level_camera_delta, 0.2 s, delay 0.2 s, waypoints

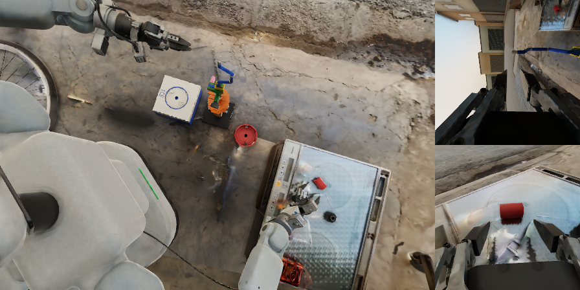R 403 1030 -83, 69 50 52, 60 0 -80, 74. L -87 632 344, 96 10 -25, -10 99 0, 22. Camera 1253, 0 99 11, 100 0 0

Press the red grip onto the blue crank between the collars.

R512506507500500500495 L500500500500500500499
